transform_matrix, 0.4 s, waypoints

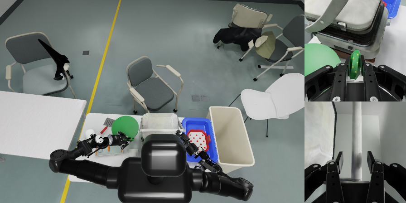R 335 -147 342, 77 64 3, -5 1 100, 47. L 295 193 236, 31 -68 -67, -91 -42 0, 22. Camera -135 25 1423, 55 2 -84, 7 -100 2
right matrix: -0.641 -0.048 0.766 0.335 0.766 0.006 0.642 -0.147 -0.035 0.999 0.033 0.342; gripper: 0.047
left matrix: 0.281 -0.907 0.315 0.295 -0.604 -0.422 -0.676 0.193 0.746 0.000 -0.666 0.236; gripper: 0.022

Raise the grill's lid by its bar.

right matrix: -0.643 -0.050 0.764 0.345 0.765 0.001 0.644 -0.137 -0.033 0.999 0.038 0.344; gripper: 0.048
left matrix: 0.280 -0.906 0.316 0.295 -0.604 -0.423 -0.675 0.192 0.746 -0.002 -0.666 0.235; gripper: 0.018
